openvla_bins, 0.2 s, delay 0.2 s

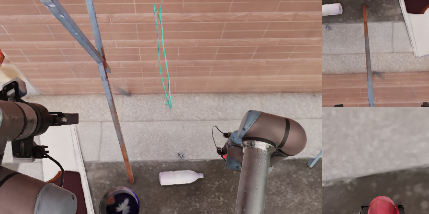R 403 304 1502, 0 49 87, 99 14 -8, 32. L -286 29 662, 2 1 100, -100 -1 2, 88. Camera 1631, 0 -49 -87

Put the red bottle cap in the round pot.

87 140 115 128 124 120 1 128 128 128 128 128 128 255
